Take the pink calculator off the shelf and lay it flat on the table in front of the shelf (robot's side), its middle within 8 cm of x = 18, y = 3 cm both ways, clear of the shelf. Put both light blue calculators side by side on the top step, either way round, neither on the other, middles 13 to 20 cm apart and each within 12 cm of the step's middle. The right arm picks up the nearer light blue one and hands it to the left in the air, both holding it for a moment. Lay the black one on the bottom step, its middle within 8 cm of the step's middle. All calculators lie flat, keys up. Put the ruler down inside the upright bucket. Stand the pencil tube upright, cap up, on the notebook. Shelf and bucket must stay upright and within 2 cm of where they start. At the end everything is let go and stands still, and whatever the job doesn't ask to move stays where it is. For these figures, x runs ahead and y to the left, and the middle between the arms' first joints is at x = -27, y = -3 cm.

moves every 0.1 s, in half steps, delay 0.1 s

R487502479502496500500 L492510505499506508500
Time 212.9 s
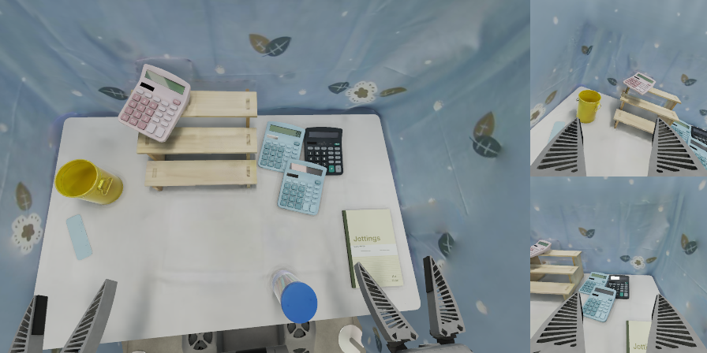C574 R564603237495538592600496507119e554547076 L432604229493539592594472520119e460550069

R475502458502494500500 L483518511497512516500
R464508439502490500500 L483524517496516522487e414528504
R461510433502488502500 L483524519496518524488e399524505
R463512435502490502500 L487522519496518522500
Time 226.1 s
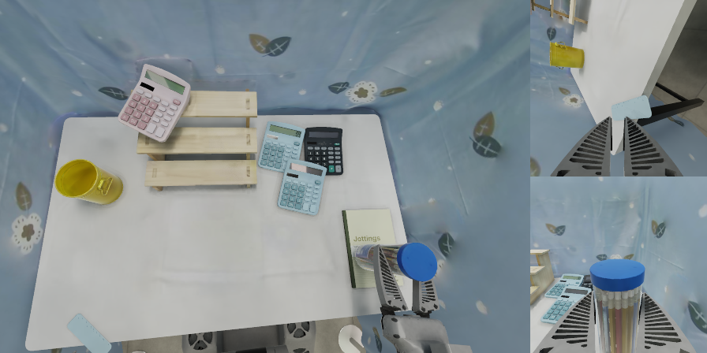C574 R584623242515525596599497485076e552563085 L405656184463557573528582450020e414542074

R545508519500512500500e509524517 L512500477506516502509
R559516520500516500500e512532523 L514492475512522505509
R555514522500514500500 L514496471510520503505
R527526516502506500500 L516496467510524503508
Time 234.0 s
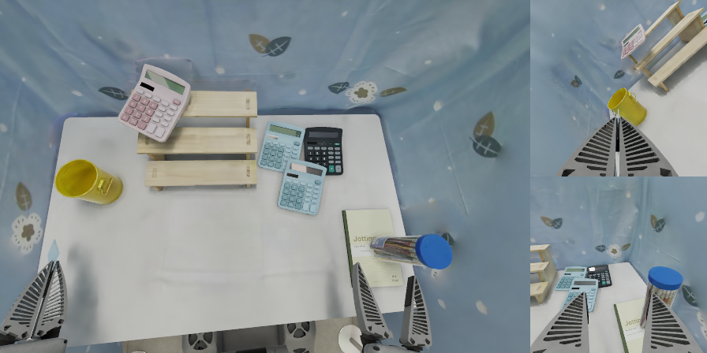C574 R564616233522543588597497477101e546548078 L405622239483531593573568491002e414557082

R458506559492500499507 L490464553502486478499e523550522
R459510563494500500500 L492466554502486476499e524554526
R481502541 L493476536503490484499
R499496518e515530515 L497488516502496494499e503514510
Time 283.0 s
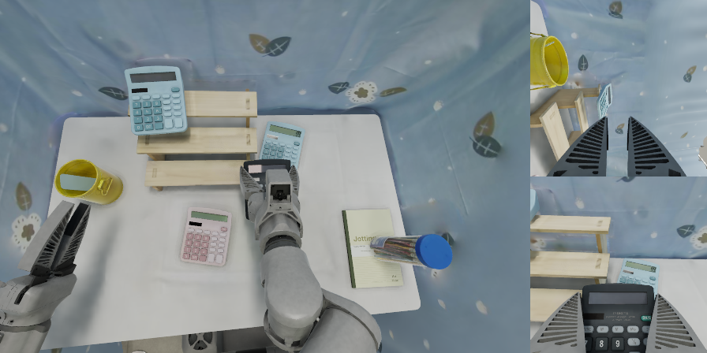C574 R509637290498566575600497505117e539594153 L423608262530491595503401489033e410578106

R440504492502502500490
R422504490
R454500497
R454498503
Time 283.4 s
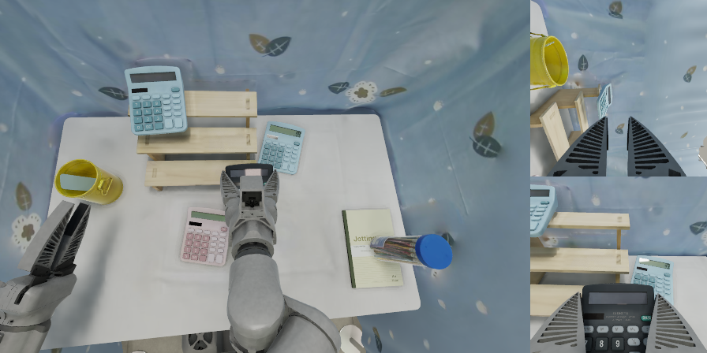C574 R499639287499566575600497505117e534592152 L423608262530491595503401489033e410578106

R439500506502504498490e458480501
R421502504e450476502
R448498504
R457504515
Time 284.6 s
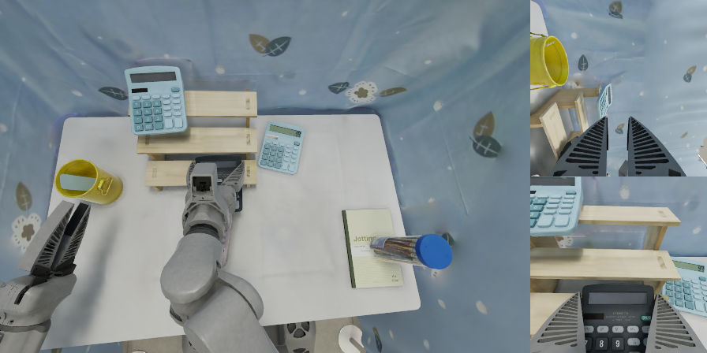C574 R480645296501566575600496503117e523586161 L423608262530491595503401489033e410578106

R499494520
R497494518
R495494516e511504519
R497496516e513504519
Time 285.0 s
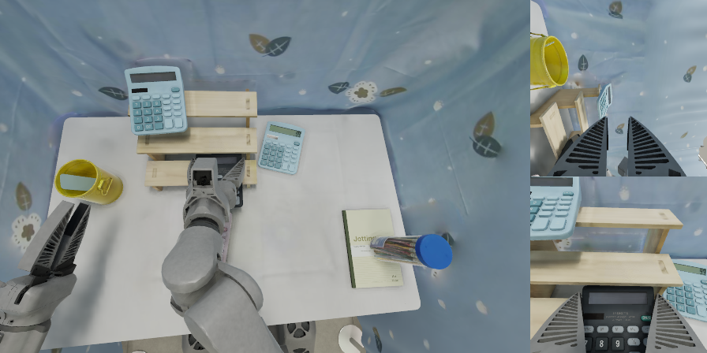C574 R479645298500566575600497503117e523585164 L423608262530491595503401489033e410578106

R503494518
R499496514
R497496510
R498496506
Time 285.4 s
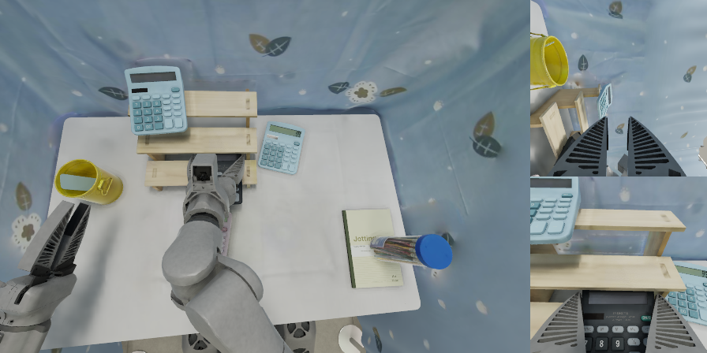C574 R480645300501566576600496503117e524586166 L423608262530491595503401489033e410578106

R498496504
R498496504
R498496504
R498496504
R498498504
hold
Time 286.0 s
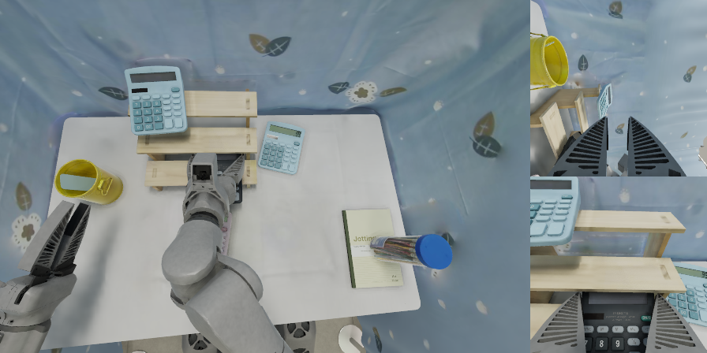C574 R480645301501565576600496503117e524586166 L423608262530491595503401489033e410578106

hold
hold
R500500500500500500514
hold
hold
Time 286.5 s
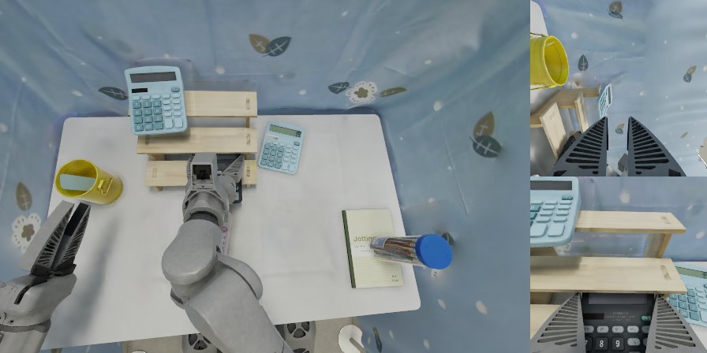C574 R480645301501565576600496503119e524586166 L423608262530491595503401489033e410578106

hold
hold
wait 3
R499482480
R501466462
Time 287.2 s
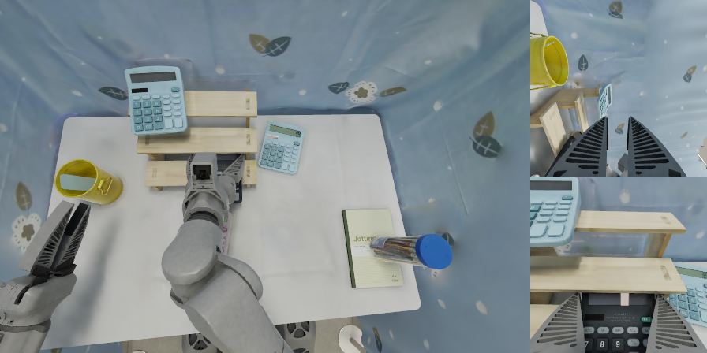C574 R480644301501565576600496502119e524586166 L423608262530491595503401489033e410578106

R514454447
R528442448500502500500
R548460477
R556482508498502498500
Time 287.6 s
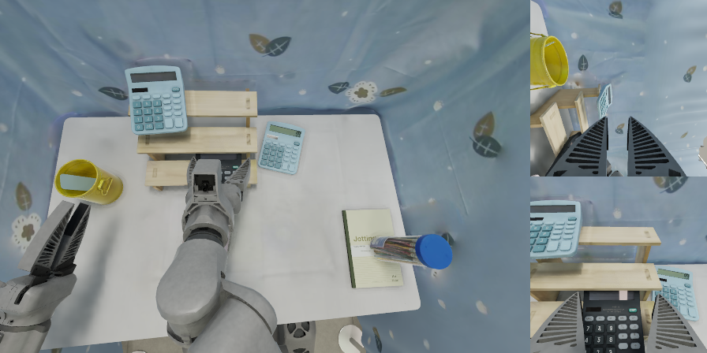C574 R484633294501564577600496501119e524587160 L423608262530491595503401489033e410578106

R568488527e503500512
R541488519500502498500e497498508
R543484515
R557480520500504498500
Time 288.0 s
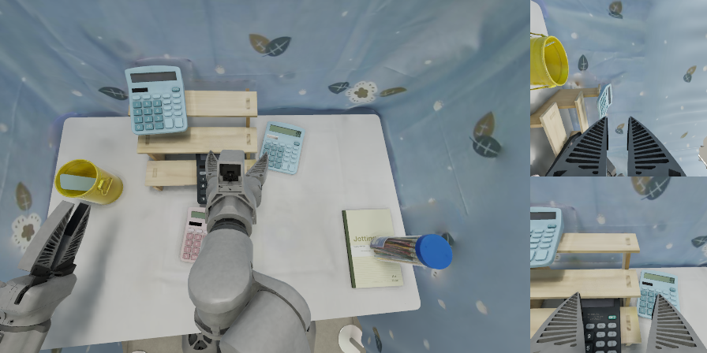C574 R495630297503565576600496500119e525587161 L423608262530491595503401489033e410578106

R570476525
R541484515500502498500
R545486513502502496500
R559484514502502496500
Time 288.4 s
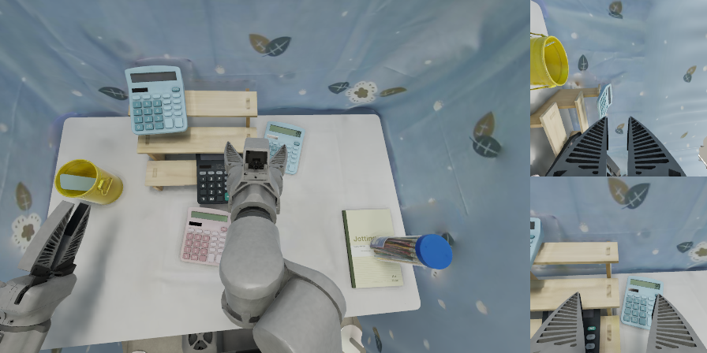C574 R506626301506564577600494497119e528588164 L423608262530491595503401489033e410578106

R573480517502504496500
R545486511
R541508517504502498500
R552526524506504498500
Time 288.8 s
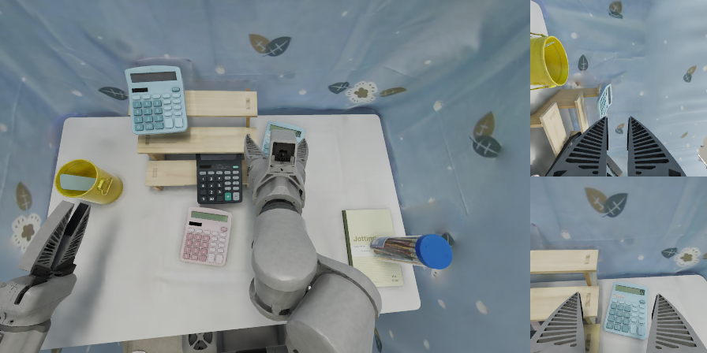C574 R516623305508562578600493495119e532590166 L423608262530491595503401489033e410578106

R570536525506506496500
R543528511
R521542514502502496500
R509562521504502498500
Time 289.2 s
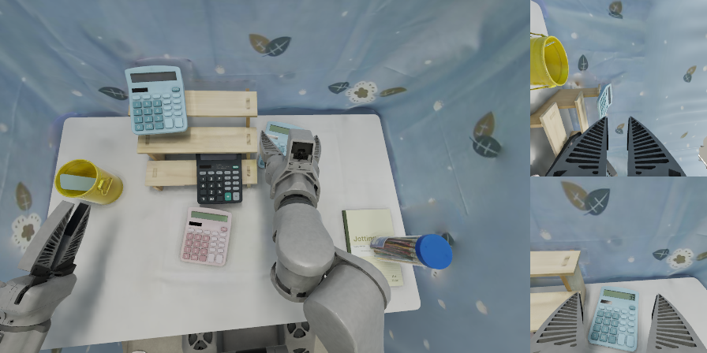C574 R525628309511559580599493492119e538592166 L423608262530491595503401489033e410578106

R509572521
R509552513502500496500
R505540512
R503538514502500498500
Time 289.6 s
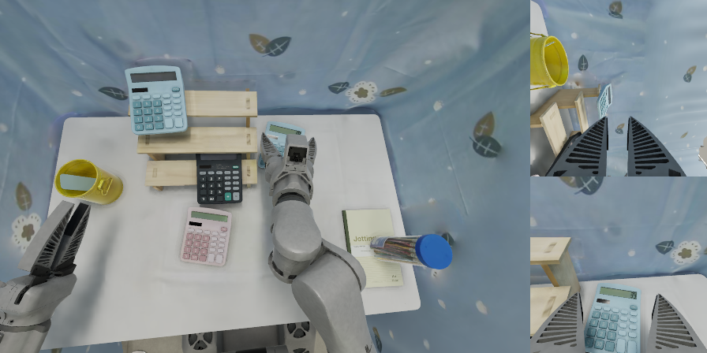C574 R526639313512558581599492491119e541594166 L423608262530491595503401489033e410578106

R503534514502502498500
R501526512
R497520510502500498500
R497514508
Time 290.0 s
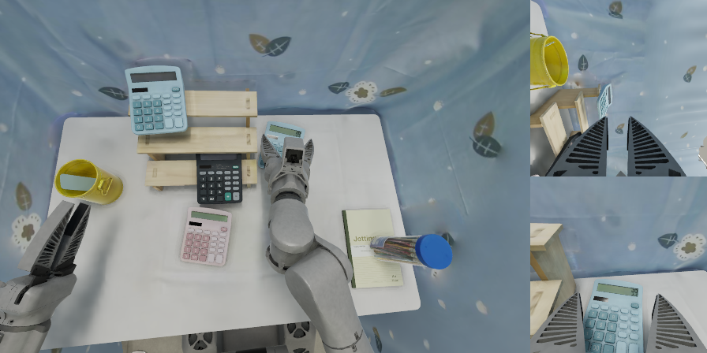C574 R526646315513557581599492490119e541594167 L423608262530491595503401489033e410578106

R500512506
R502508506502500498500
R500508506
R500508504
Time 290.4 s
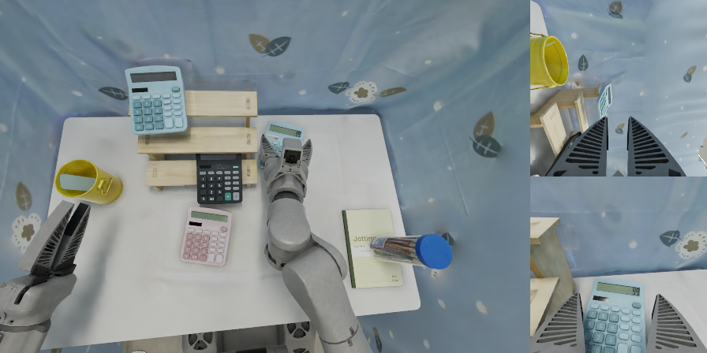C574 R526648316513556582599492489119e541593167 L423608262530491595503401489033e410578106

R500508504
R500506506
R500502504
hold
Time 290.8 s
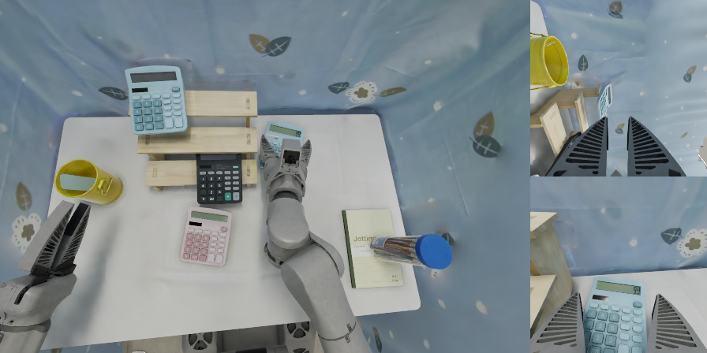C574 R526650317513556582599492489119e541593168 L423608262530491595503401489033e410578106

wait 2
R501506514
R502516524
R505522536
R507524543
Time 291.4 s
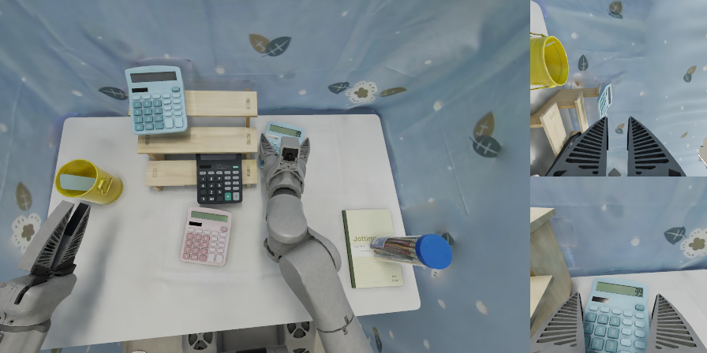C574 R526653320513556582599492490119e541592171 L423608262530491595503401489033e410578106

R509520541
R508514533
R506512528
R506514528
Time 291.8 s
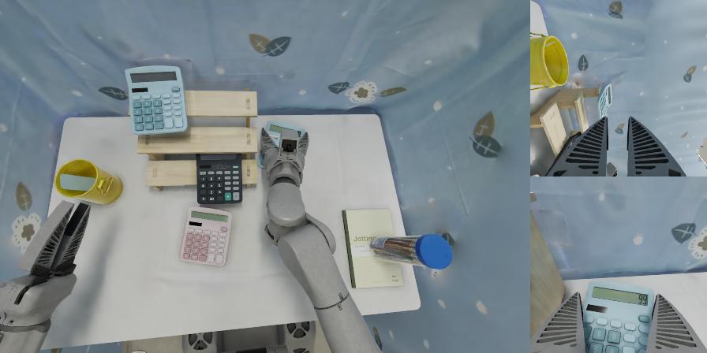C574 R527657326513556582599491490119e541590177 L423608262530491595503401489033e410578106

R505506518
R503500508
R502498502502500500488
R502500500502500500488
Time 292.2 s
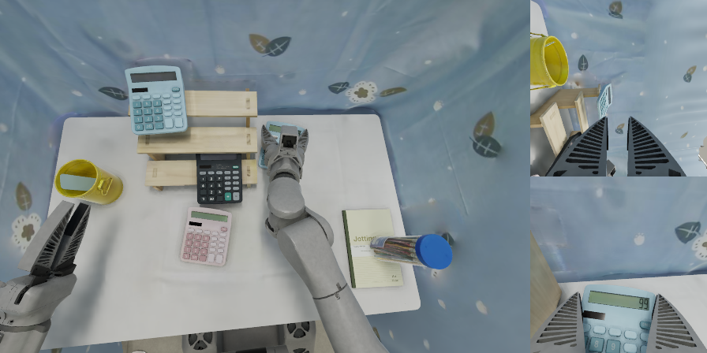C574 R527658329513555582599491490118e540589180 L423608262530491595503401489033e410578106

R504502498500500500489
R504504496500500500489
R502504496500500500490
R502506496
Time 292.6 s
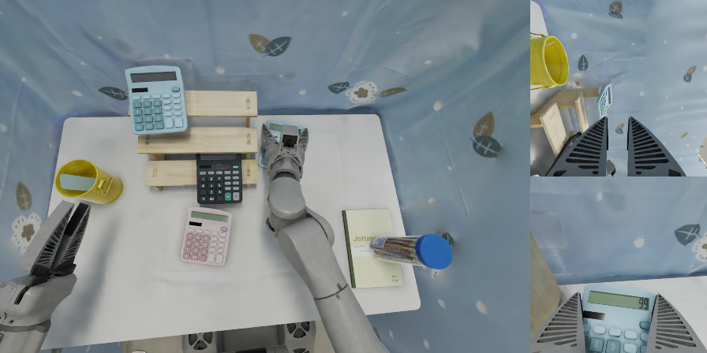C574 R527658330513555583599492490118e540589180 L423608262530491595503401489033e410578106

R502504498
R504486498
R506466498
R514442497
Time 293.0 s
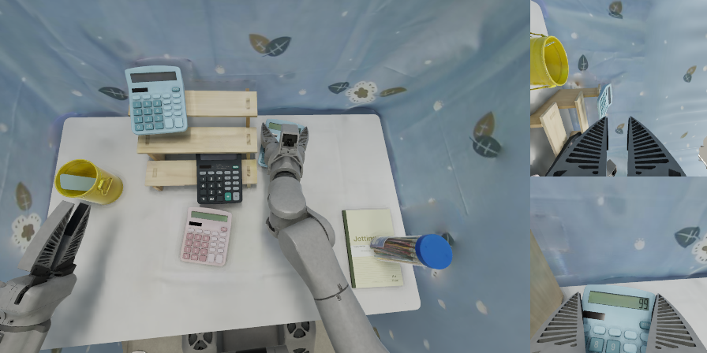C574 R527653330512554583599492491118e541590180 L423608262530491595503401489033e410578106

R521428493
R514454495
R508490495
R507510492
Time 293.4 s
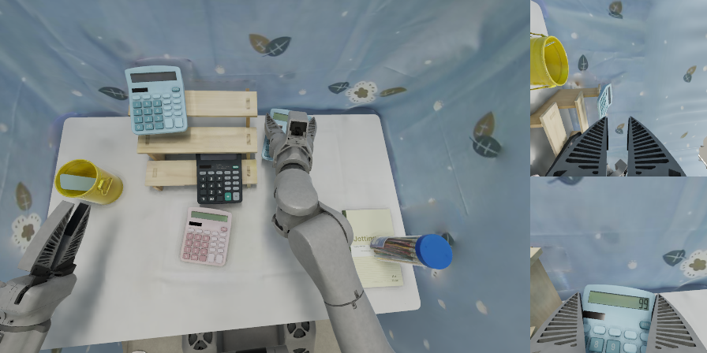C574 R529643330512554583599492491118e542590179 L423608262530491595503401489033e410578106

R506510494
R504510494
R504508494
R504508494
R504508494
R504508494
R504508494
R502506496
R502504496
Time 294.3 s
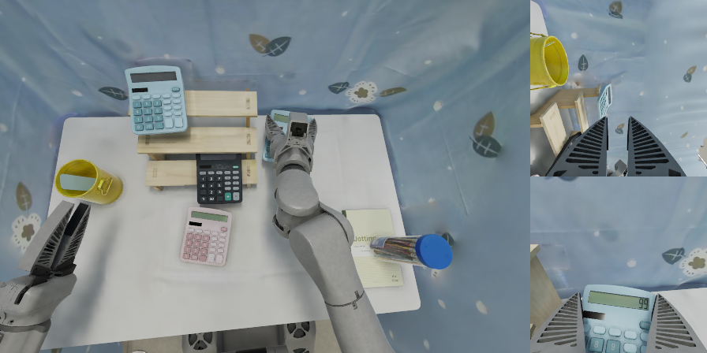C574 R530644330513555583599491490118e542590179 L423608262530491595503401489033e410578106

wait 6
R496474504
R491446509
R483408517500496500490
R476384522
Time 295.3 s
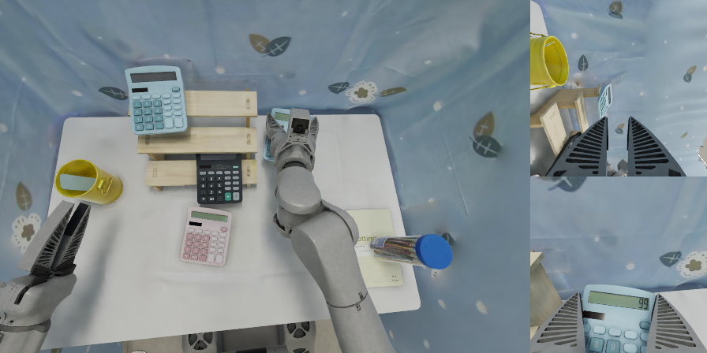C574 R529637330513556582599491491118e541589181 L423608262530491595503401489033e410578106

R476374524502496500490
R472374524502494502490
R462380523502492502490
R450384525504492500490
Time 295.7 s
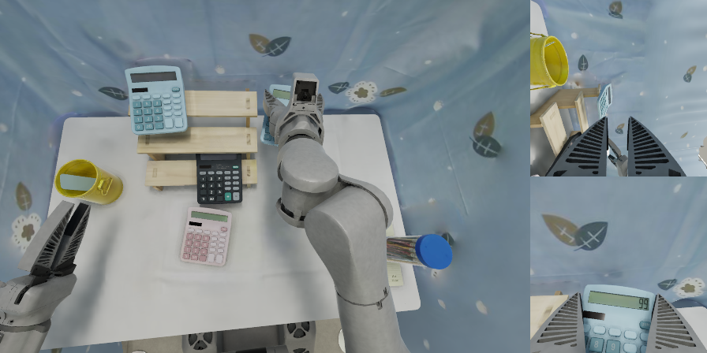C574 R525614333510556582599491495118e537584188 L423608262530491595503401489033e410578106

R432422521504490500490
R423456517504488502490
R419480510504486500490
R419492510506488500490
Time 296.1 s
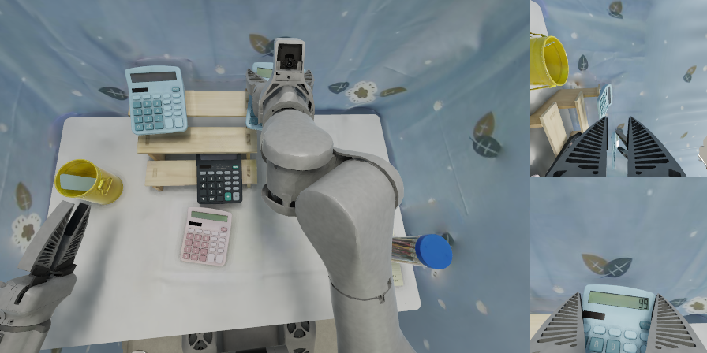C574 R514605336505555583600491500118e533580193 L423608262530491595503401489033e410578106

R419502510508490501490
R423506511508490501490e504500502
R451500509506494500490e508500507
R465498512504496500490
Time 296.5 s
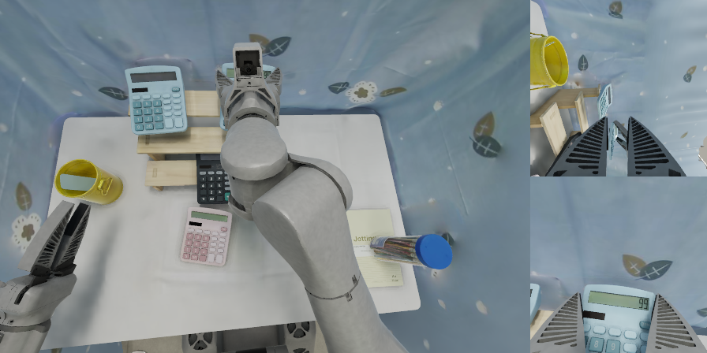C574 R499607337498552585599491507118e532579193 L423608262530491595503401489033e410578106

R455498509506494500490
R447496506506492500490
R457496507504494500490
R465494508
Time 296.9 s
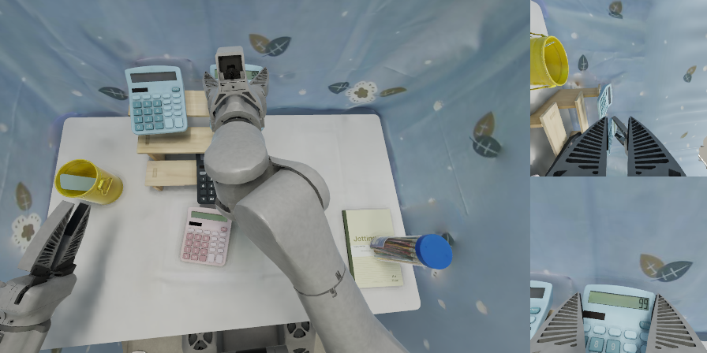C574 R491609338495551586599491511118e532579193 L423608262530491595503401489033e410578106

R477498506
R488502505e512504503
R492502505e516506503
R501502508
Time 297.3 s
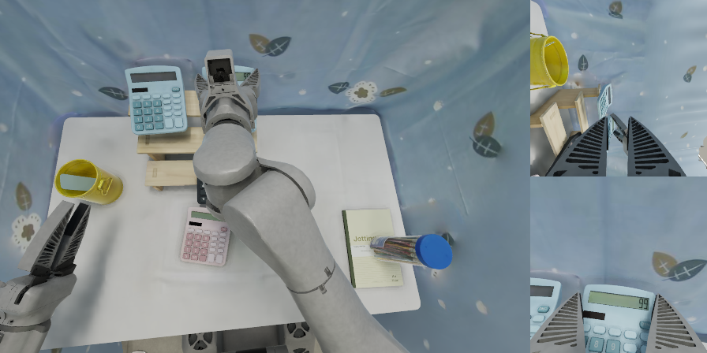C574 R488611338494551586599491512118e532579194 L423608262530491595503401489033e410578106

R498500506
R494502504
R494504502
R494506502
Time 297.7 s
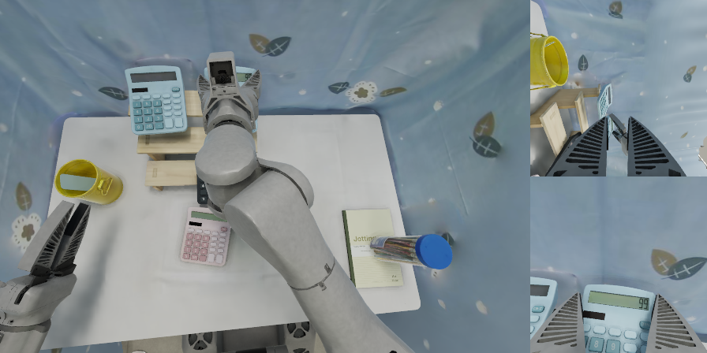C574 R488612338495550586599491511118e533579194 L423608262530491595503401489033e410578106

R494504502
R494500502
R494498502
R494496502
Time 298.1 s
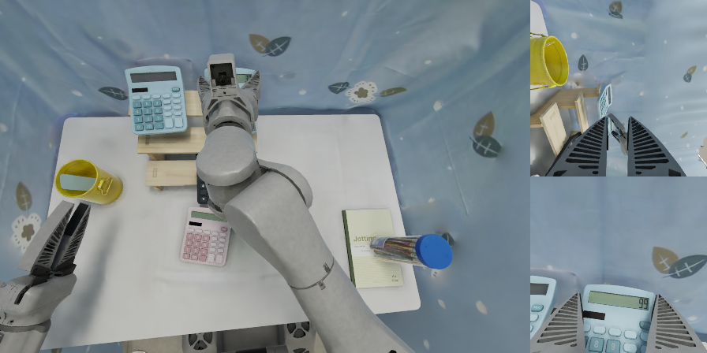C574 R488613338495550586599491511118e533579194 L423608262530491595503401489033e410578106

R494496502
R494496502
R494496502
R494496502
R494496502
R498496502
hold
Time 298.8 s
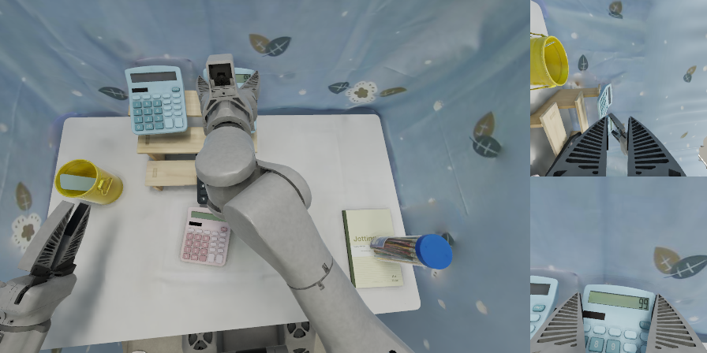C574 R488613338494550586599491511118e533579194 L423608262530491595503401489033e410578106

hold
R500498500502500500514
hold
hold
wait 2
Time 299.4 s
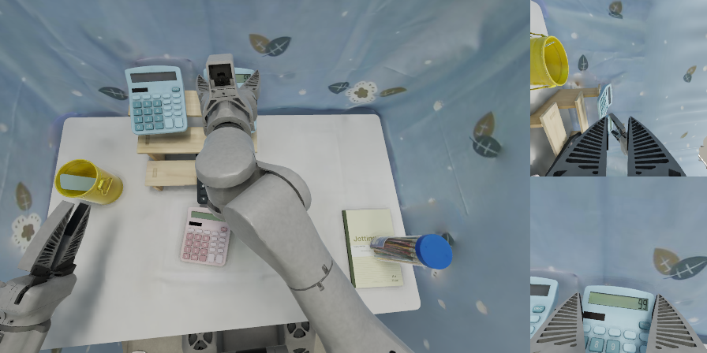C574 R488613339494549587599491511119e533579194 L423608262530491595503401489033e410578106

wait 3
R501490482
R503480464
R506476446
R507476434
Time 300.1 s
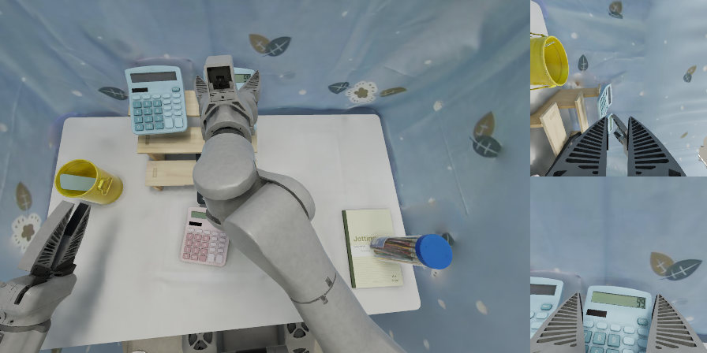C574 R488608333495548587599491511119e534582190 L423608262530491595503401489033e410578106

R504484448
R504490446
R504490440
R502494440
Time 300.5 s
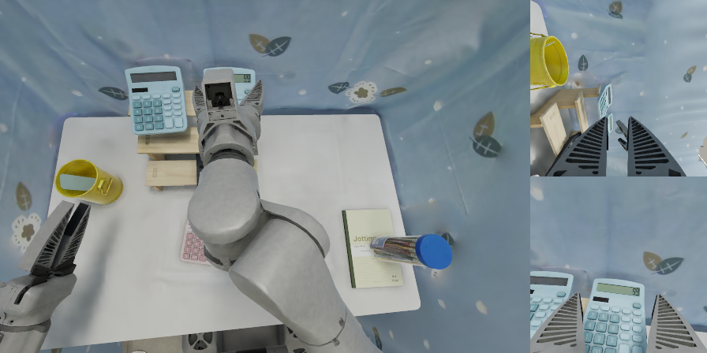C574 R490603322495548588599491511119e534585183 L423608262530491595503401489033e410578106

R499500462
R496502468e486506471
R498498468e484506469
R500500468
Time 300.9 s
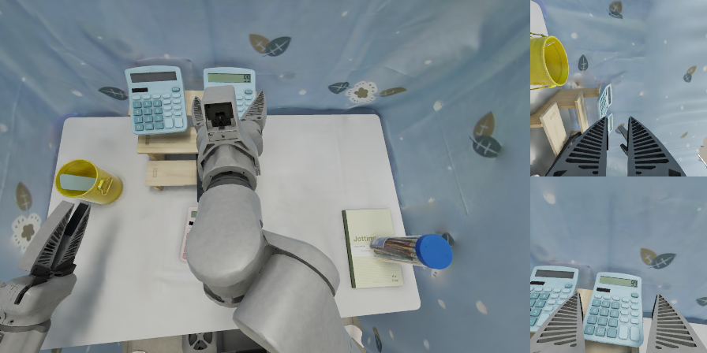C574 R489602315494548587599491512119e533587178 L423608262530491595503401489033e410578106

R504500474
R507502480
R505502484
R503502486
